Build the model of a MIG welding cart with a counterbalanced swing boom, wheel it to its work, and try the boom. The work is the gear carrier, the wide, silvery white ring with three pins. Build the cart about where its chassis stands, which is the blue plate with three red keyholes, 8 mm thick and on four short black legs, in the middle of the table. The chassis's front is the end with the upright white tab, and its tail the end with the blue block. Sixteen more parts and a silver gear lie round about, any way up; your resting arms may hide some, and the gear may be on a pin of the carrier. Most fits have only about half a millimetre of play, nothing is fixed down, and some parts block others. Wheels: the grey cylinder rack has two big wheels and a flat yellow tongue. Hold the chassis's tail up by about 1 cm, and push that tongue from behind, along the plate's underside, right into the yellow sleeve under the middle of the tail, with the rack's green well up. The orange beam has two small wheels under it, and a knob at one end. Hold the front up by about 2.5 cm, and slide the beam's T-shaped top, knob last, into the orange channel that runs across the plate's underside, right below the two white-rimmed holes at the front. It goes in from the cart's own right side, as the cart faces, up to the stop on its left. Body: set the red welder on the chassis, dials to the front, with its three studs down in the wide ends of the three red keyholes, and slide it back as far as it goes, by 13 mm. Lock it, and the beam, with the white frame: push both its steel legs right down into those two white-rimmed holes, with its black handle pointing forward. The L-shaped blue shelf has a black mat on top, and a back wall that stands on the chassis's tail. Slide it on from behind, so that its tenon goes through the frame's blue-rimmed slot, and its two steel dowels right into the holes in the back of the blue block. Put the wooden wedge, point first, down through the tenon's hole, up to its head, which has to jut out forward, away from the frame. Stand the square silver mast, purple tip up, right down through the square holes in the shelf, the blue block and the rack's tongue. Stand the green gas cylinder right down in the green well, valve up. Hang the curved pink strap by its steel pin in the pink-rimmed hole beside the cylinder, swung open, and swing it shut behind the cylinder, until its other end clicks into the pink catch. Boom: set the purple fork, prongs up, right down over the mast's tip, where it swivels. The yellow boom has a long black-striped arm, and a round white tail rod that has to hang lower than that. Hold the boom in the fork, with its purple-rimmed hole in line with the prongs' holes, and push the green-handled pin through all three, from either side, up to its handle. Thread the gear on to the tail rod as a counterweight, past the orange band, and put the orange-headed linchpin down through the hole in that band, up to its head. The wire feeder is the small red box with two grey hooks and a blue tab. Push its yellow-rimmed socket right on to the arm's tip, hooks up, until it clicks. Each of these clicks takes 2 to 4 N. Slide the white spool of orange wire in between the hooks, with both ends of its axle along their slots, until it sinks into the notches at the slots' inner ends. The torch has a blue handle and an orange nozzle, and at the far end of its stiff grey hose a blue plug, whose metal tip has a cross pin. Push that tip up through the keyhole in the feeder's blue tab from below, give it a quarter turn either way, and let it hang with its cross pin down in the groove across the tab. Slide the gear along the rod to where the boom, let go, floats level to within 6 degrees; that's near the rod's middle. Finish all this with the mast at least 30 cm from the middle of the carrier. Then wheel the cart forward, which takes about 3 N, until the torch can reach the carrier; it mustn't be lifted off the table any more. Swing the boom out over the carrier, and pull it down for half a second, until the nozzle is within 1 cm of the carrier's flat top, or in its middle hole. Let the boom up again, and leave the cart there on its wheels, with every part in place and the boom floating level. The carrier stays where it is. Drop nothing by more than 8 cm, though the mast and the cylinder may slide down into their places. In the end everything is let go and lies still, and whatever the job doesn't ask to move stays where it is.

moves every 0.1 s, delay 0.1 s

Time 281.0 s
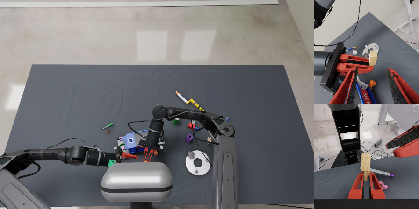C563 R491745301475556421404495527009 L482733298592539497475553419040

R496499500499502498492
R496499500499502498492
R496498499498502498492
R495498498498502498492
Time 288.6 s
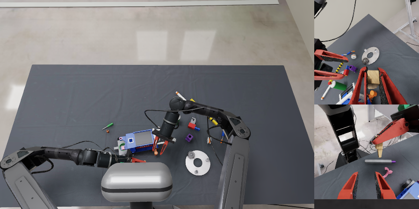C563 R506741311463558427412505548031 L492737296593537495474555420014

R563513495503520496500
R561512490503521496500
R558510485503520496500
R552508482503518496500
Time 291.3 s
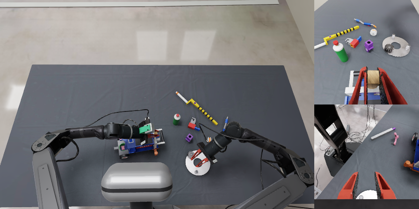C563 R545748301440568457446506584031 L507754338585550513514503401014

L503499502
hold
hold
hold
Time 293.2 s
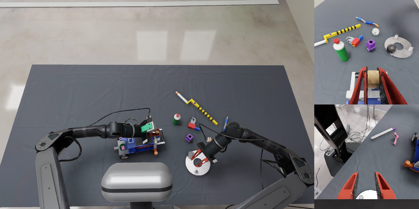C563 R545748301440568457446506584031 L508756339585551514516501401014

L499503500
L499502500
L499502500
hold
hold
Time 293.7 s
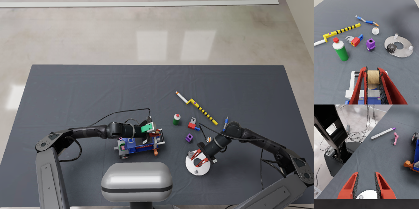C563 R545748301440568457446506584031 L508757339585551514516501401014

hold
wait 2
L499501501
L498501501
hold
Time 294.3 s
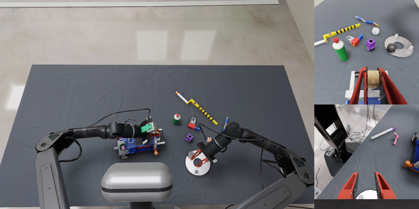C563 R545748301440568457446506584031 L508757339585551514516501401014

L498501500
L498502501
L498502500
L498501500
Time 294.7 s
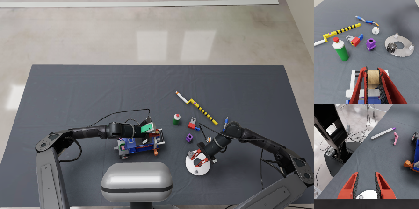C563 R545748301440568457446506584032 L508758339585551514515501401014

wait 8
L500500499
L501501499
hold
L501502499
L501502499
L501502499
L501503499
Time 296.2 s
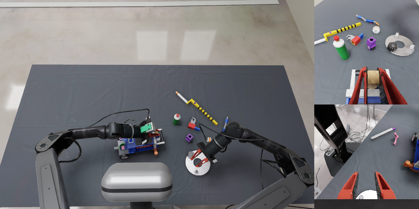C563 R545748301440568457446506584032 L507759340585551514516501401014

L501503499
L501502499
L501501499
L501502499
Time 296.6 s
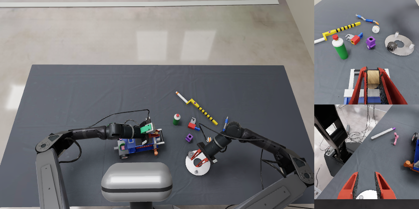C563 R545748301440568457446506584032 L507759339585551514516501401014

L501503499
L501503500
L501504499
L501504499
L501503499
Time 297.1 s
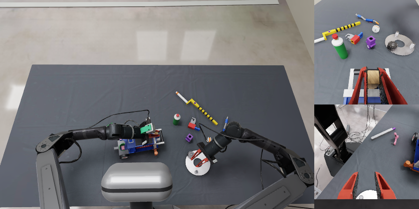C563 R545748301440568457446506584032 L507760339585551514516501401014

L501503499
L502503500
L502504499
L501504500
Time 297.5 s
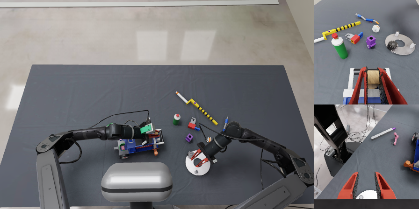C563 R545748301440568457446506584032 L507761339585551514516501401014

L501504499
L501503500
L501503500
L501503500
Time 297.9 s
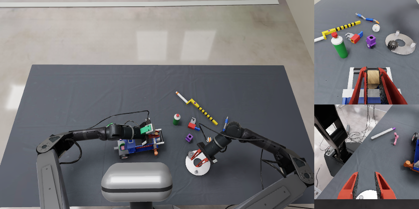C563 R545748301440568457446506584032 L507762339585551514516501401014

L501503500
L501503500
L501503500
L501504500
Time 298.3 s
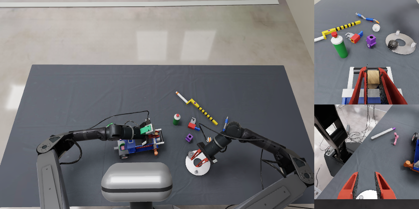C563 R545748301440568457446506584032 L507762339585550514516501401014

L502504500
L502504500
L501504500
L501503500
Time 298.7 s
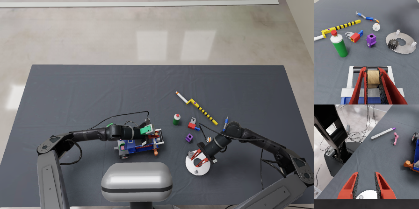C563 R545748301440568457446506584032 L507764339585550514516501401014

L501503500
L501503500
L501503500
L501504500
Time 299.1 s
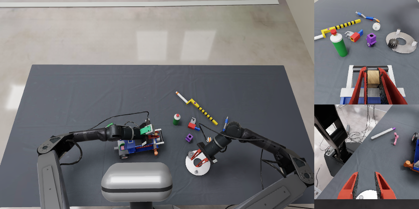C563 R545748301440568457446506584032 L507764339585550514516500401014

L501504500
L501504500
L501503500
L501503500
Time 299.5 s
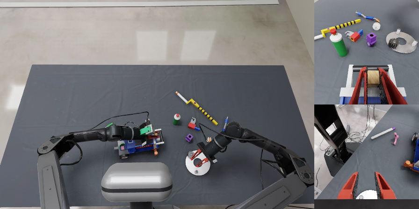C563 R545748301440568457446506584032 L507765339585550514516501401014

L501503500
L501503500
L500503500
L500503500
L500503500
L499502500
L499502500
L499502500
L499502500
L499502500
L500500500
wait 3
L500500500500500500524
L500500500500500500524
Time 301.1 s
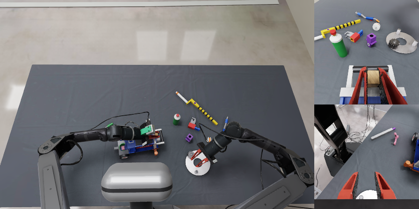C563 R545748301440568457446506584032 L507765339585550514516501401016

L501498500500500499519
L502495499
L502495499
L501496500
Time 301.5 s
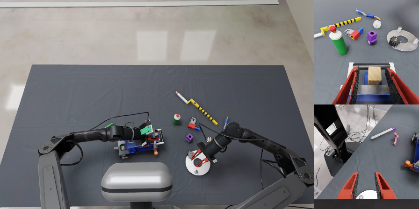C563 R545748301440568457446506584032 L507766340585551515516501401036

L501497500
L496492499
L491487498
L486483498501500500505
L480481501501499500505
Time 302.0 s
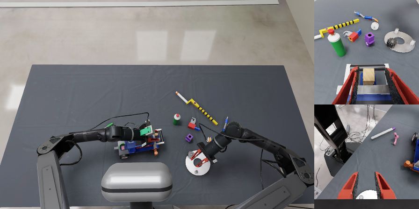C563 R545748301440568457446506584032 L506764338585550514515501401037

L482483501
L484487502
L490493501
L495496501
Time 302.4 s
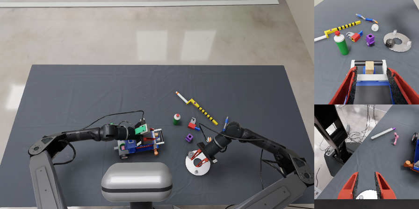C563 R545748301440568457446506584032 L501758338585550514516501401041

L498498501
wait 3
L499499499499500500500
L498498498496499500500
L496496496492497501500
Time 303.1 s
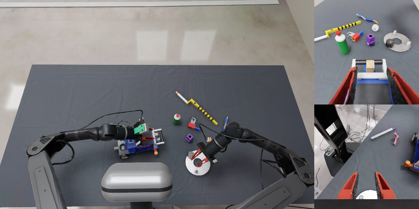C563 R545748301440568457446506584032 L500757338585550514516500401041

L494493494489495501500
L493491492486493501500
L491490491483491502500
L489489489481491503500
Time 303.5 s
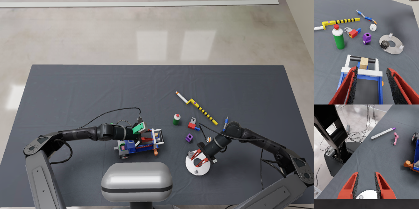C563 R545748301440568457446506584032 L498755335584553512525482405041

L488487487480490503500
L486487486479488503500
L485487485478488504500
L484487484478487505500
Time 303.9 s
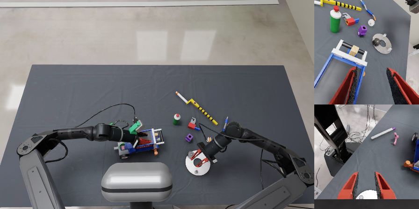C563 R545748301440568457446506584032 L494751329580559507540455420041

L484487484478486505500
L485488482479487505500
L484489483480487506500
L484489483482487506500
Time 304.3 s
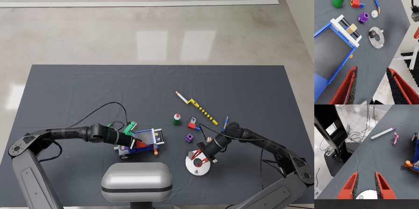C563 R545748301440568457446506584032 L488746321575566502556436448041

L485490485484487505500
L486492486486488505500
L488494488488490505500
L490495490490492504500
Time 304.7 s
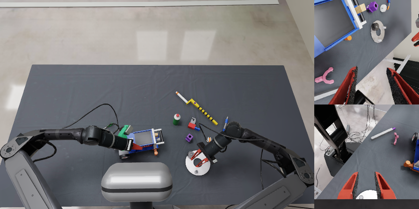C563 R545748301440568457446506584032 L483743315571570499567431472041

L492496493493494503500
L495498495496496502500
L498499498
hold
